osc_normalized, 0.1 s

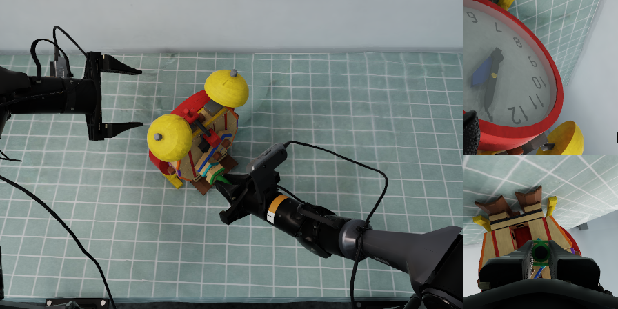R 260 14 104, 52 70 -48, -68 69 27, 16. L 372 176 232, 33 -74 -59, 88 1 48, 84. Camera -7 -3 852, 40 0 -92, 1 -100 0

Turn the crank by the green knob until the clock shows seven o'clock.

[0.005, -0.006, -0.005, 0.000, 0.000, 0.000, 0.78, 0.000, 0.000, 0.000, 0.000, 0.000, 0.000, -0.71]
